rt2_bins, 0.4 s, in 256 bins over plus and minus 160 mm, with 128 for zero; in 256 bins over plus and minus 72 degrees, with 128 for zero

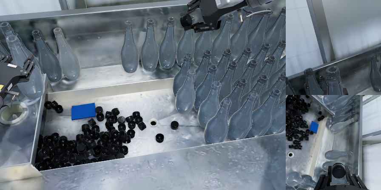R 586 -167 426, 41 68 -61, 72 16 67, 28. L 612 260 346, 95 -30 -6, -30 -93 -20, 36. Camera 107 26 746, 63 -11 -77, -16 -99 0

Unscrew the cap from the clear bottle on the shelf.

0 129 127 128 128 128 128 194 146 145 107 116 136 132 255
